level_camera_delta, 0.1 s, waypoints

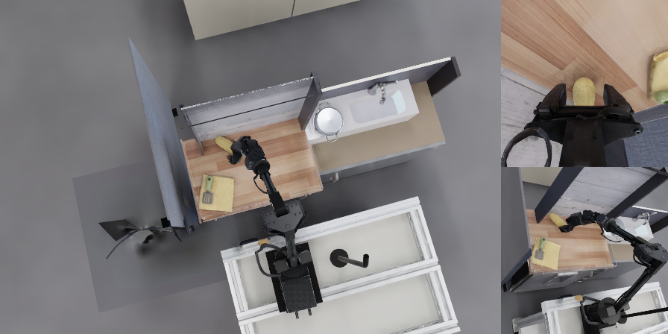R -50 1468 264, -35 92 20, -51 0 -86, 55. Camera 1502, 0 99 14, 100 0 0

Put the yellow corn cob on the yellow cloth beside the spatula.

R493511502500500499501
